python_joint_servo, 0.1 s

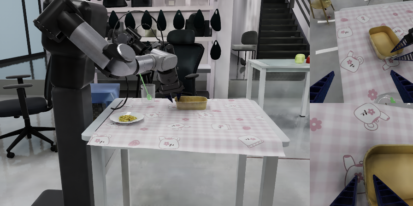R joints -59 -9 48 -68 -53 59 -131, 419 162 40, 15 60 -79, 98 2 20, 30. L joints 24 35 26 -141 56 58 95, 345 318 173, 79 -22 -57, -24 -97 3, 103. Camera 454 -1269 418, -10 96 -27, 100 10 -1
right.servo_j([-1.038, -0.162, 0.832, -1.192, -0.932, 1.030, -2.285])
right.gripper.move(0.030)
left.servo_j([0.425, 0.614, 0.453, -2.467, 0.975, 1.012, 1.665])
left.gripper.move(0.103)

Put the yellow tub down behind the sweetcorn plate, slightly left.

right.servo_j([-1.052, -0.159, 0.872, -1.136, -0.974, 0.976, -2.305])
right.gripper.move(0.029)
